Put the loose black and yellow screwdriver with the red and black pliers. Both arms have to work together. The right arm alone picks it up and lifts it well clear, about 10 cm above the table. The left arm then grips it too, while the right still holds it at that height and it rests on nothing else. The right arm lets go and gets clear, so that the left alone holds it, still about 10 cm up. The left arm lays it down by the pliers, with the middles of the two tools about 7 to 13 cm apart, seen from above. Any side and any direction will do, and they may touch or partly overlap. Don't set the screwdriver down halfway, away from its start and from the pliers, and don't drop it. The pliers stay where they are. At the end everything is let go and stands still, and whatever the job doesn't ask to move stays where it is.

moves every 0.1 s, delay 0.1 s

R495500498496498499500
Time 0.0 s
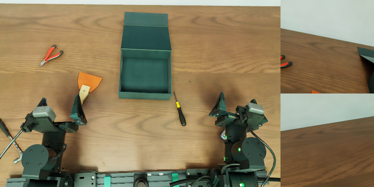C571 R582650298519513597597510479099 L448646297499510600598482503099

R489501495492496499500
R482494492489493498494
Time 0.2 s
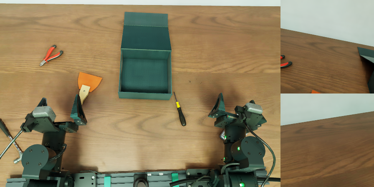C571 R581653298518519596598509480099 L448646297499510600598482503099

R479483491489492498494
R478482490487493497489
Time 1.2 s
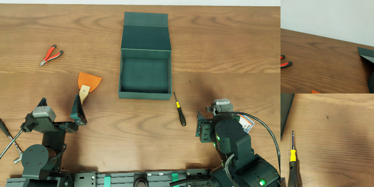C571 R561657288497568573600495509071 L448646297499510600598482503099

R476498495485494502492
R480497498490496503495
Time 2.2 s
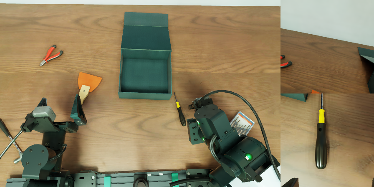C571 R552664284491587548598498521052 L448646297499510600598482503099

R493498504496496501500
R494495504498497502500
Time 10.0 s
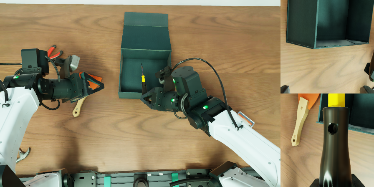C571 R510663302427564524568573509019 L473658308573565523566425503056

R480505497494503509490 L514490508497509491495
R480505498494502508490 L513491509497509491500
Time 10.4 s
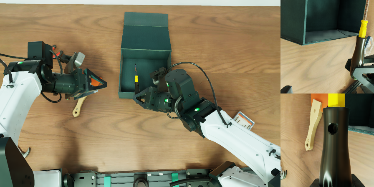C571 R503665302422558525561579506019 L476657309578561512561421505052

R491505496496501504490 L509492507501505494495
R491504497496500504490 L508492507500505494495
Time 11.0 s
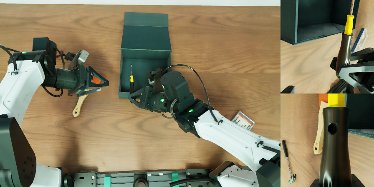C571 R499666303419553525555583504019 L478658310582557504557418507047

R496504496497500501490 L506493506502503496500
R497502497 L505493506503502496500
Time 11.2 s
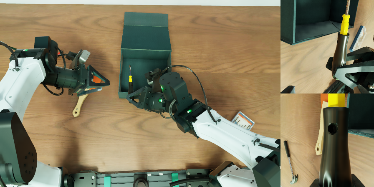C571 R498666303418552525554584503019 L479658310582557502556418507047

R498502497 L505493505503501496500
R498502497 L504494505502501497500
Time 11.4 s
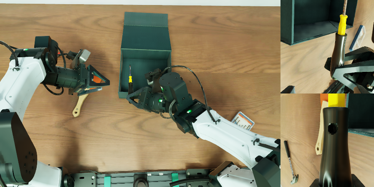C571 R498666303418552525554584502019 L479657311583556502556417506047

R498502497 L504495504502501497500
R498501498 L502497503
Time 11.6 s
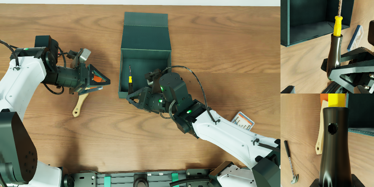C571 R498667303418552525554584502019 L479656311583555502555417505047

L501499501
hold
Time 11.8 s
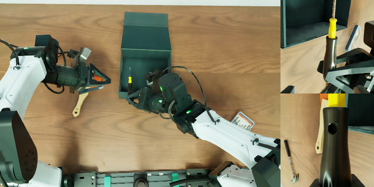C571 R498667302418552524554584501019 L480656311584554503554416505047

hold
hold
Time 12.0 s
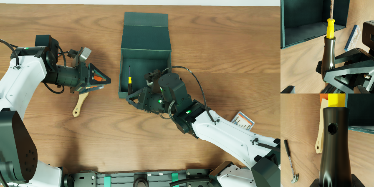C571 R498667302418552524554584501019 L480656312584554503553416504047

hold
L509505501
L519510502
L530517499498500501500
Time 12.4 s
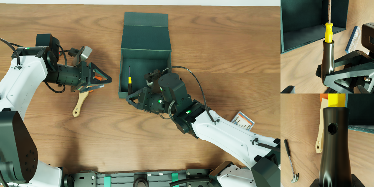C571 R498667302418552524554584501019 L482656313584554504554416499047

L532523493493499501500
L525520491491497501500
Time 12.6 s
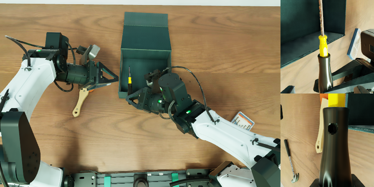C571 R498667302418552524554584501019 L487658315585553504553416494047

L518519492491496502500
L514518493492496502500
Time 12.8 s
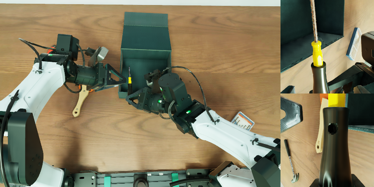C571 R498667302418552524554584501019 L492660314585552503552415494047

L512517494492496503500
L510517493492496503500
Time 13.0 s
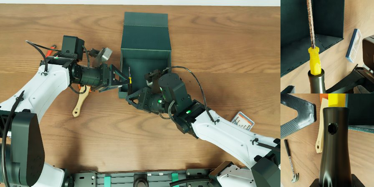C571 R498667302418552524554584501019 L496662315585552503552415495047

L505516494493496503500
L503517494493496503500
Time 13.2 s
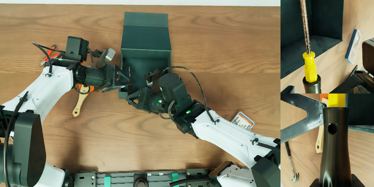C571 R498667302418552524554584501019 L498662314585552503552415496047

L503516495494497503500
L503517494494497503500
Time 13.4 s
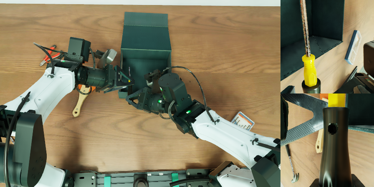C571 R498667302418552524554584501019 L499663315585552503552415496047

L504517494494497503500
L501516494494497503500
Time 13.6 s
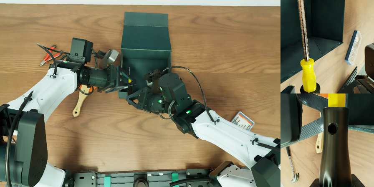C571 R498667302418552524554584501019 L500664315585552503552415496047

L500515494494497503500
L500515495495497503500
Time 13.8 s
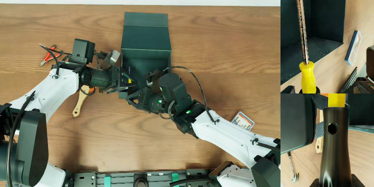C571 R498667302418552524554584501019 L501665314585552503552415497047

L499514495495497503491
L498513494495497503491
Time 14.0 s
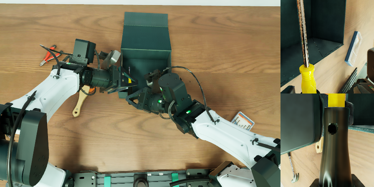C571 R498667302418552524554584501019 L502665315585552503552415497045

L497512494496497503500
L497512494496498503500
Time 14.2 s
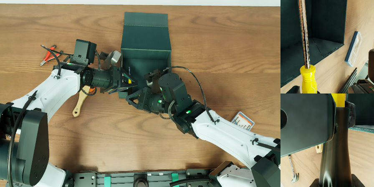C571 R498667302418552524554584501019 L502665314585552503552415498039

L496511494496498503500
L496510495496498503500
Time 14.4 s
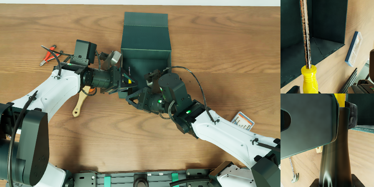C571 R498667302418552524554584501019 L502666314585552503552415498039

L497509496497498503493
L498506497498498502493
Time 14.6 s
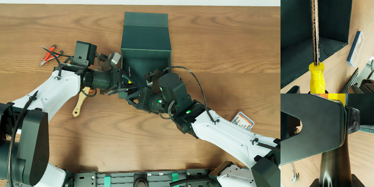C571 R498667302418552524554584501019 L501667314585553503553415500037

L499503498
hold
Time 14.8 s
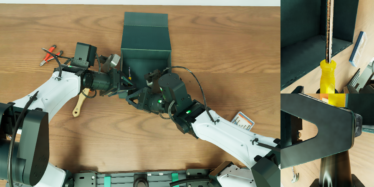C571 R498667302418552524554584501019 L501669313584555502555416502032

L500498501
L500497501
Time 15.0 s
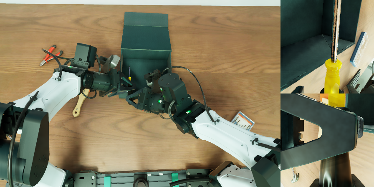C571 R498667302418552524554584501019 L501669313583555502555416503032

L500497501501501500468
L500497501501501500468
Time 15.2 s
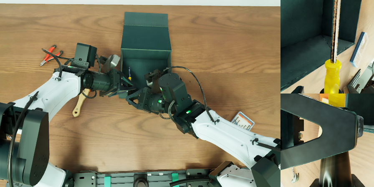C571 R498667302418552524554584501019 L501669313584555502554416503024

L500498502501500500486
L499499502501500501486
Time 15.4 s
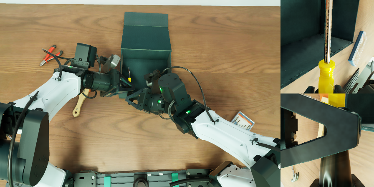C571 R498667302418552523554584501019 L501669313584554502554416503015

L499499502501500501486
L499499502
L500499502
R500499502 L500499502
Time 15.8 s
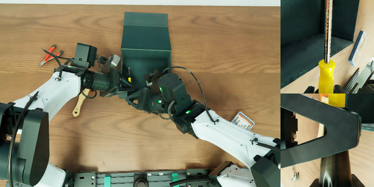C571 R498667302418552523554584501019 L501669312584554502554416503015

L500499502
L500499502
L500499502
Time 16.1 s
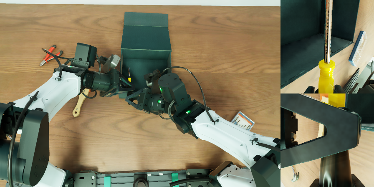C571 R498667302418552523554584501019 L501669312584554502554416503015

L500499502
hold
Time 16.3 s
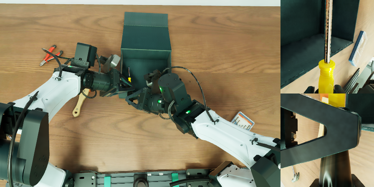C571 R498667302418552523554584501019 L501668313584555502554416503015

R500500501500500500524
R500500500500500500524
R500500500500500500519
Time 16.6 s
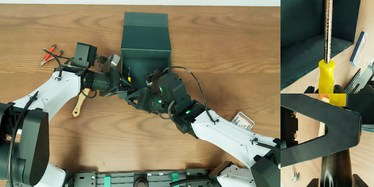C571 R497667302418552524554584501032 L501669313583556503556417503015

L502497499
L502496499
